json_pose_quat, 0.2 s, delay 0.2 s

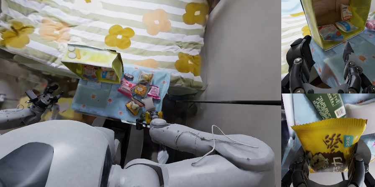R 176 -302 62, 17 4 -98, 95 24 18, 74. L 239 350 147, 84 -54 1, -54 -84 1, 55. Camera 215 -202 868, 14 3 -99, 19 -98 0
{"right": {"position": [0.176, -0.302, 0.062], "rotation": [0.056, 0.613, 0.785, 0.070], "gripper": 0.074}, "left": {"position": [0.239, 0.350, 0.147], "rotation": [0.200, 0.676, -0.195, 0.682], "gripper": 0.055}}

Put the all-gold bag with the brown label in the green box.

{"right": {"position": [0.176, -0.300, 0.072], "rotation": [0.056, 0.614, 0.784, 0.069], "gripper": 0.071}, "left": {"rotation": [0.200, 0.675, -0.194, 0.683]}}
